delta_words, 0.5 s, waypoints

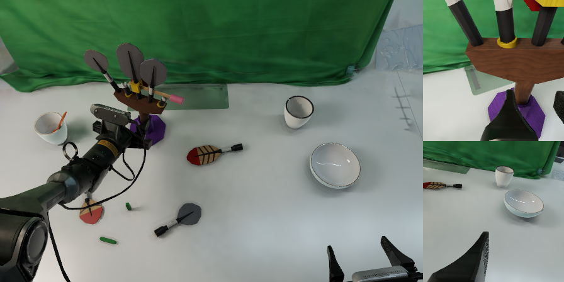R 295 682 166, -8 32 94, 98 -14 13, 99. L -174 719 486, 31 40 86, 94 1 -35, 46. Camera 824, 1 86 51, 100 -2 0

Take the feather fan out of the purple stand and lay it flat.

L right 10 down 16 away 33 tipnear 1 ccw 1 close 1
